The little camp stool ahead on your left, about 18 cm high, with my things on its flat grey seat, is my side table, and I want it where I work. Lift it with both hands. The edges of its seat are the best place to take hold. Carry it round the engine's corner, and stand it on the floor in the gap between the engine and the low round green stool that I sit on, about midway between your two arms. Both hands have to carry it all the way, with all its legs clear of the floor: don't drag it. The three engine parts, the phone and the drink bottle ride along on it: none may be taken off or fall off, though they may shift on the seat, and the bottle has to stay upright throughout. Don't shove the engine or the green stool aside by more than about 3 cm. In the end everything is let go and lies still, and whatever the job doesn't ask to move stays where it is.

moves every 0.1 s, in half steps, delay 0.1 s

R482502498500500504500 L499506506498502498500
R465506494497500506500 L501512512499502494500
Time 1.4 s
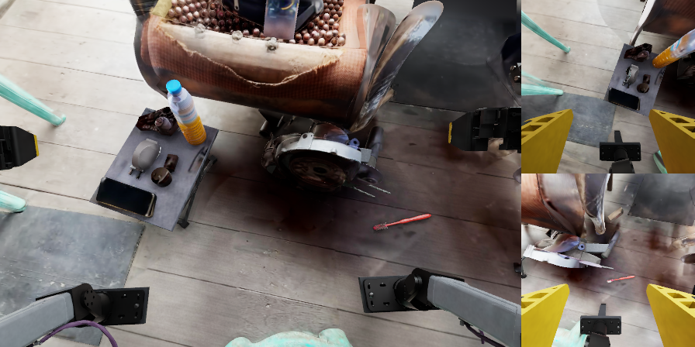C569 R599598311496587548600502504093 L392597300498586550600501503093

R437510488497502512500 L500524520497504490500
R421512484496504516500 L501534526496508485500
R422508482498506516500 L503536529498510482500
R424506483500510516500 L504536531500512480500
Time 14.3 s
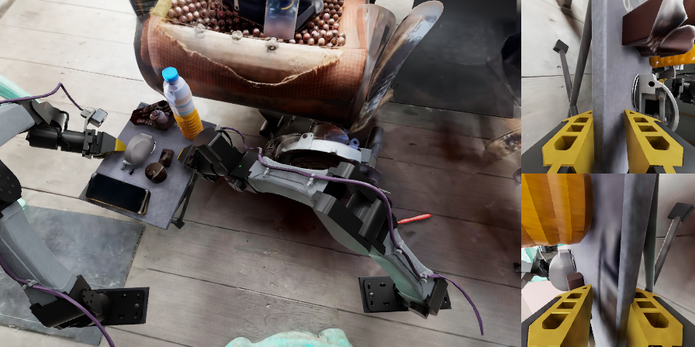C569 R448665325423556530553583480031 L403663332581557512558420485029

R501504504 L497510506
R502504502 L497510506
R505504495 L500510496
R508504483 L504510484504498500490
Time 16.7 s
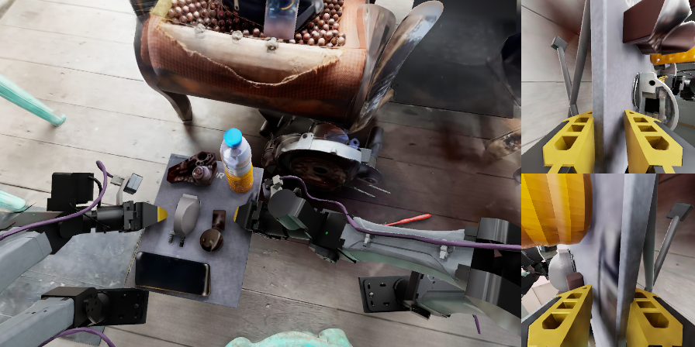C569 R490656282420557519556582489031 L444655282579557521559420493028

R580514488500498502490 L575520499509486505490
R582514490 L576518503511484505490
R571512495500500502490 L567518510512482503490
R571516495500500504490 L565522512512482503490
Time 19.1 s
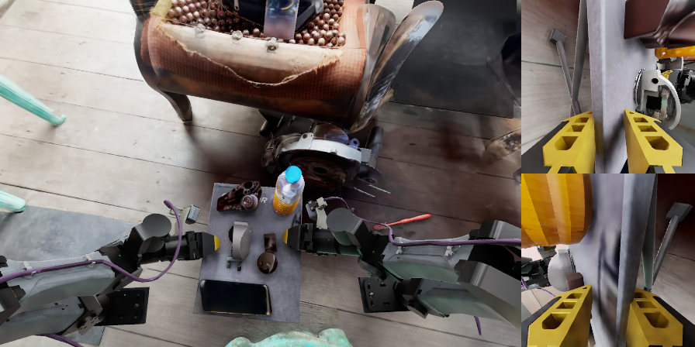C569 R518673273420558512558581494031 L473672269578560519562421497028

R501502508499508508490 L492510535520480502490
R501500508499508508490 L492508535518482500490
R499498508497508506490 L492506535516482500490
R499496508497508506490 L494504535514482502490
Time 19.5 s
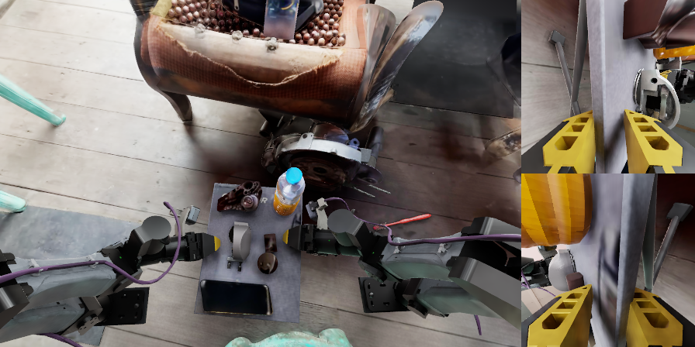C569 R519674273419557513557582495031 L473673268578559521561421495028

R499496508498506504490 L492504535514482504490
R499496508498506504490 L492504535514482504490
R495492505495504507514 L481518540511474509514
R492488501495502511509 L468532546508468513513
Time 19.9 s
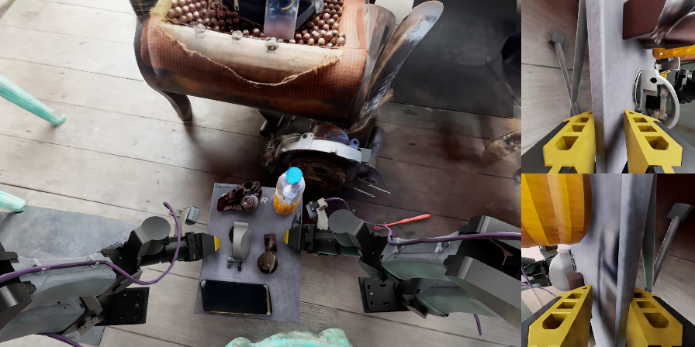C569 R519674273419557513557582495031 L473673269579558521560420495028

R490486499494500513524 L460540549508464517527
R489484491494496515515 L452548542500462518516
R492482485494492513522 L450542530496468518522
R496480479495490511514 L449538524494472517515
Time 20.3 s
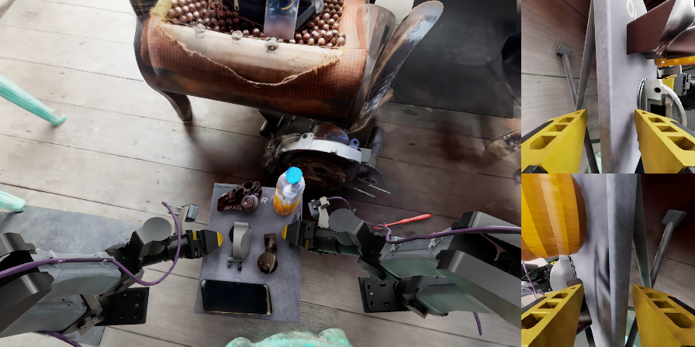C569 R519675275419557517556582492058 L472675272576559529563422493059

R511482479493490505507 L443528517494478517507
R525482477494490499500 L441520507494486517500
R539474475495488495500 L436500500494492517500
R550476468493486489500 L434488496494498515500
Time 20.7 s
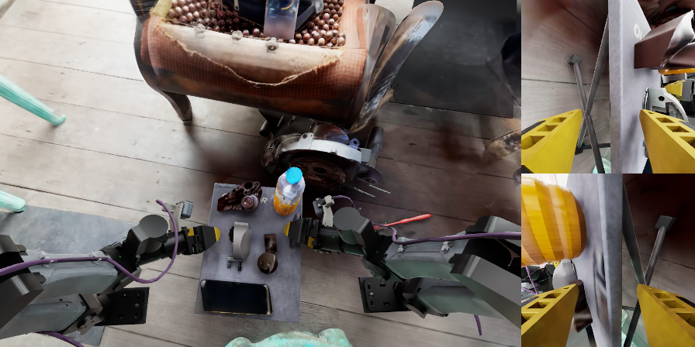C569 R523673277420557520557582490068 L468674276572560535566425493069

R555470460490486481500 L435474484490504519500
R558468453487484474500 L441470473483508522500
R546460451483484476500 L449470470479506526500
R536452456481484477500 L453474474474500527500
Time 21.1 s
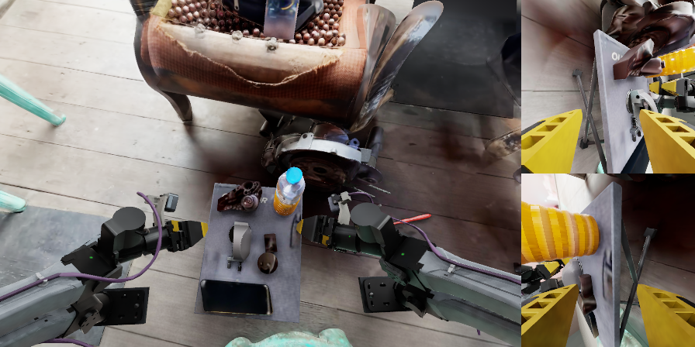C569 R531665278425561524562578492068 L462661278572558539567427484069

R522472456480484483500 L457510471471496525500
R513492457481484490500 L461536471469494520500
R505504460483486494500 L469546476472492517500
R496494469488486501500 L476534485476490511500
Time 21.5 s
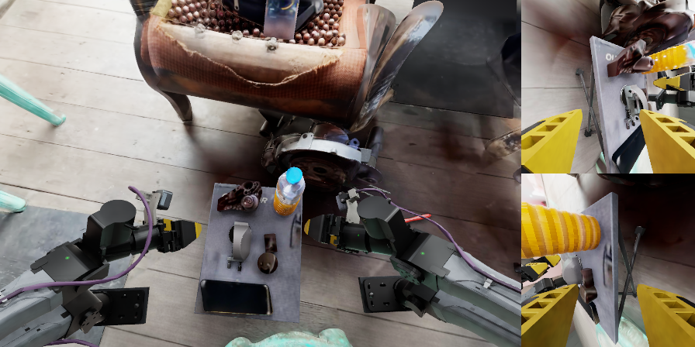C569 R535662275431570520569571490068 L460657276569564535572432484069

R489484476493486507500 L481524494481490506500
R482478480495486509500 L484518498485490504500
R482476484497488512500 L488512501488490503500
R482478486497490512500 L494508499490494501500
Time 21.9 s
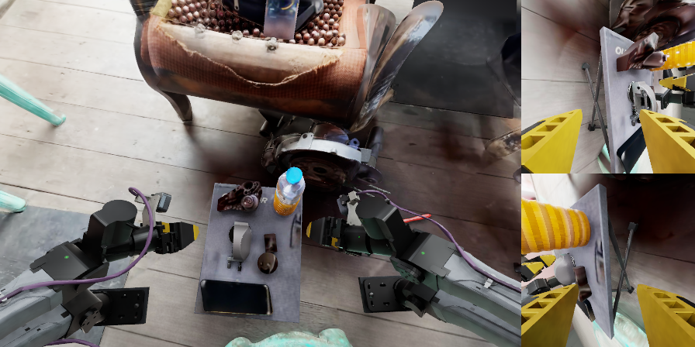C569 R536663274433573518572569489068 L457659275566568532574434488069

R486484486497492510500 L498504500494494499500
R491492489497494508500
R495494493498496504500
R496498498
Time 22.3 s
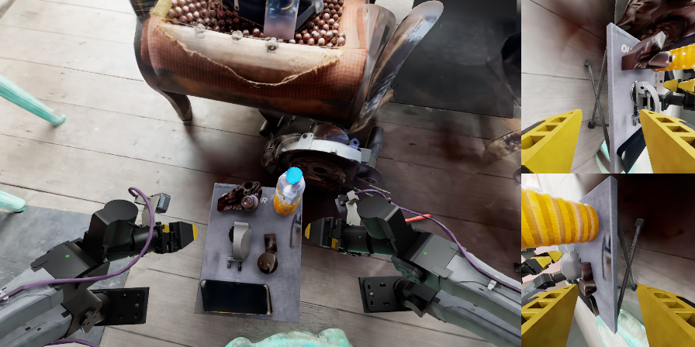C569 R535661273430570515569571490068 L457660274565570531575434493069

hold
hold
hold
L500498504
L500498504
L500498504
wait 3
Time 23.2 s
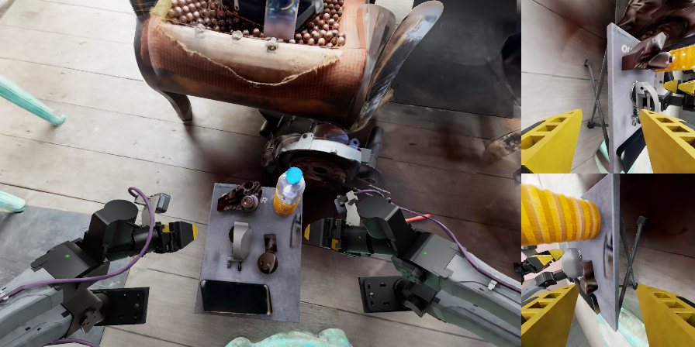C569 R534660272429570514569572490068 L457660274565570531575434493069

hold
hold
hold
hold
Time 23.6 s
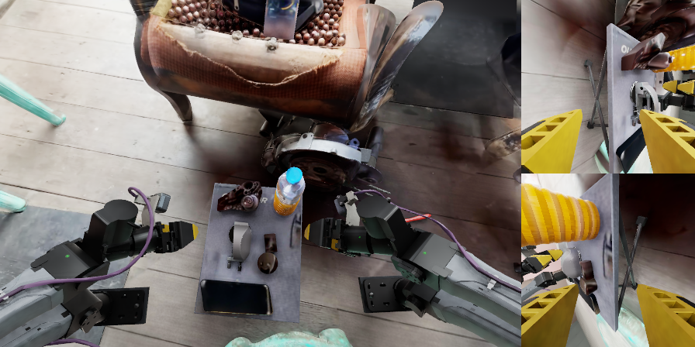C569 R534660272430570513569572490068 L457660275565569531575434493069

hold
hold
hold
hold
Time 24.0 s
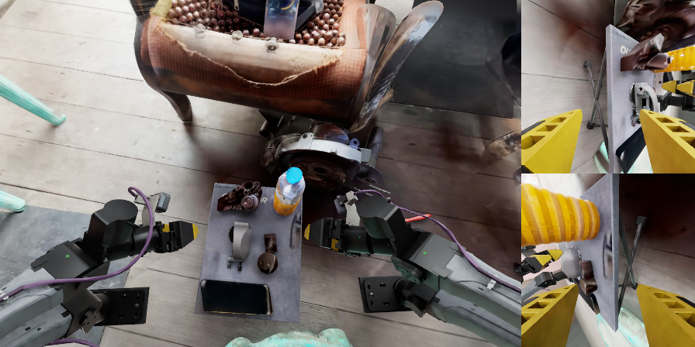C569 R534660272430570513569572490068 L457660275565569532574434493069

hold
hold
hold
hold
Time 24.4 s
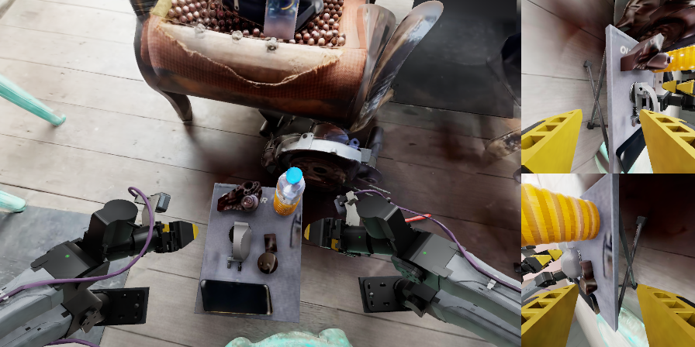C569 R534660272430570513569572490068 L457660275565569532574434492069

hold
hold
hold
hold
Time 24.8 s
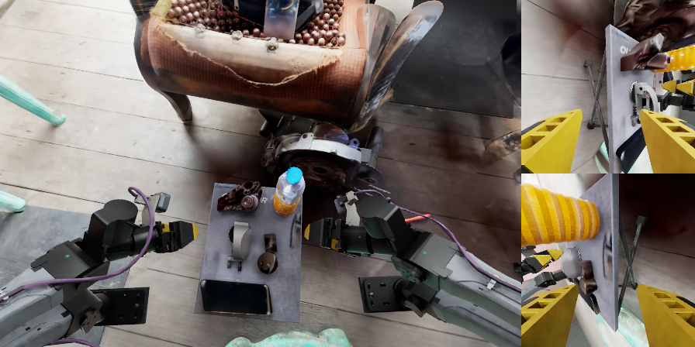C569 R534660272430570513569572490068 L457660275565569532574434492069

done
